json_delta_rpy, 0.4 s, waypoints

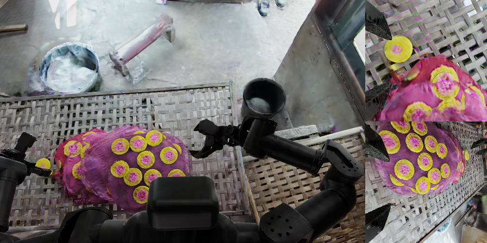R 378 -27 145, 13 67 -73, 98 -19 0, 88. L 278 626 49, 14 -8 -99, -40 -92 2, 88. Camera 31 -18 1283, 36 2 -93, 1 -100 -2

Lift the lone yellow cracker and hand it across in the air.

{"right": {"position": {"x": 10.8, "y": 40.5, "z": -6.3}, "rotation": {"roll": 2.5, "pitch": -0.3, "yaw": 0.9}, "grip": 0.92}, "left": {"position": {"x": 15.5, "y": 29.6, "z": -34.6}, "rotation": {"roll": 0.4, "pitch": 1.1, "yaw": -1.8}}}
